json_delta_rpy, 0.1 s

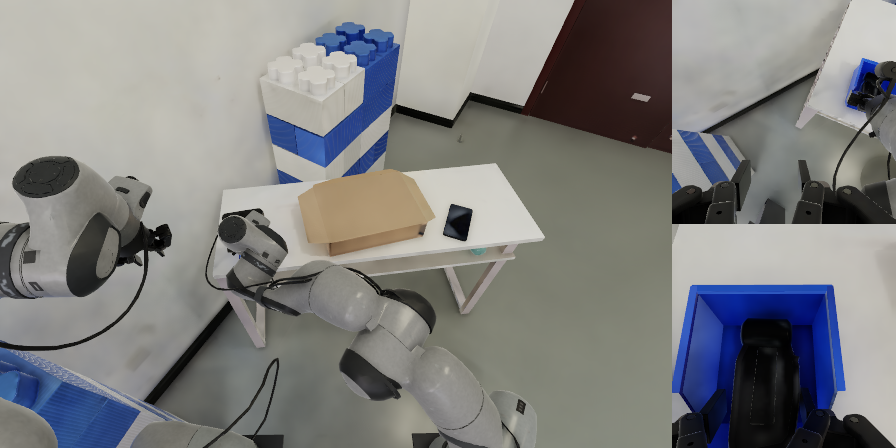R 594 298 786, 46 10 -88, 20 -98 0, 65. L 350 425 1108, 29 17 -94, 50 -87 0, 43. Camera -54 8 1706, 63 1 -78, -1 -100 -1

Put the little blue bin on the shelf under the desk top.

{"right": {"position": {"x": -4.8, "y": -2.4, "z": 8.3}, "rotation": {"roll": 0.2, "pitch": -1.0, "yaw": 0.1}}, "left": {"grip": 0.50}}
